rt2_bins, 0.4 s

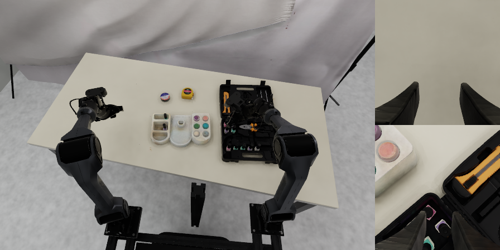R 433 -180 93, 40 33 -86, 70 -72 5, 25. L 415 386 136, 36 9 -93, 24 -97 0, 39. Camera -132 15 962, 51 1 -86, 0 -100 -2

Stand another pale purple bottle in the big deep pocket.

0 128 121 122 128 128 128 191 128 128 128 128 128 128 153
